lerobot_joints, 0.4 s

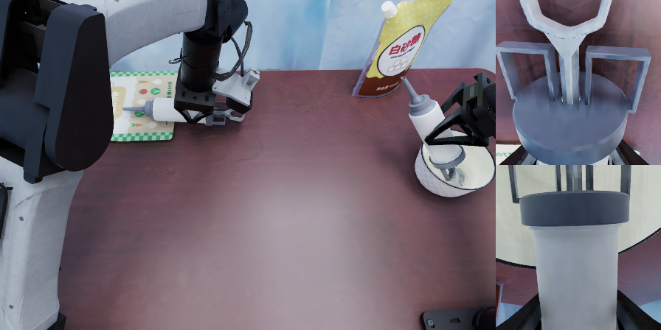R joints -12 94 66 -62 -32 112, 295 -279 99, 10 52 -85, -85 49 20, 43. L joints -29 133 112 -70 -12 66, 409 125 37, 9 19 -98, -99 10 -7, 43. Camera -11 56 535, 50 -5 -86, -6 -100 2
{"right_j1.pos": -11.5, "right_j2.pos": 94.1, "right_j3.pos": 65.7, "right_j4.pos": -61.6, "right_j5.pos": -31.6, "right_j6.pos": 111.9, "right_grip.pos": 44, "left_j1.pos": -28.8, "left_j2.pos": 133.3, "left_j3.pos": 111.9, "left_j4.pos": -69.5, "left_j5.pos": -11.8, "left_j6.pos": 66.4, "left_grip.pos": 44}

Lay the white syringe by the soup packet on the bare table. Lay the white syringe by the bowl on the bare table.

{"right_j1.pos": -6.3, "right_j2.pos": 96.8, "right_j3.pos": 78.9, "right_j4.pos": -77.6, "right_j5.pos": -22.0, "right_j6.pos": 111.6, "right_grip.pos": 33, "left_j1.pos": -29.4, "left_j2.pos": 131.3, "left_j3.pos": 116.8, "left_j4.pos": -80.0, "left_j5.pos": -13.4, "left_j6.pos": 65.2, "left_grip.pos": 33}
